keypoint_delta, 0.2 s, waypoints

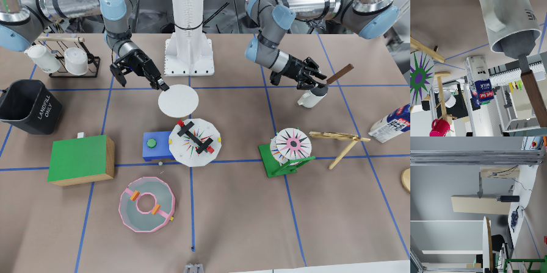R -111 540 422, 68 0 -74, 0 100 0, 4. L 486 601 523, 94 23 -27, 32 -21 92, 36. Camera 823, 4 91 42, 100 -4 0

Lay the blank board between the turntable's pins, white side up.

R500500500500504500500495500 L413496505483461410447488430
